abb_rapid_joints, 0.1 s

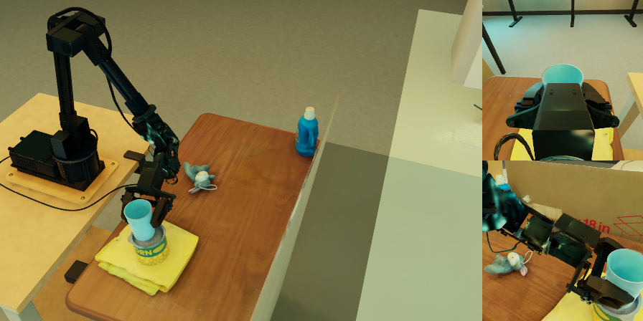R joints 1 9 46 -83 71 146, 248 -140 107, 11 -94 -34, -99 -10 -4, 46. Camera 600 -584 730, -26 70 -67, 94 35 0
MoveAbsJ [1.3,8.6,45.7,-82.6,71.2,146.0], vmax, fine, tool0;
g_MoveTo 45.6;

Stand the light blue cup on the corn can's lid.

MoveAbsJ [2.0,10.1,46.2,-84.2,70.2,147.5], vmax, fine, tool0;
g_MoveTo 51.6;
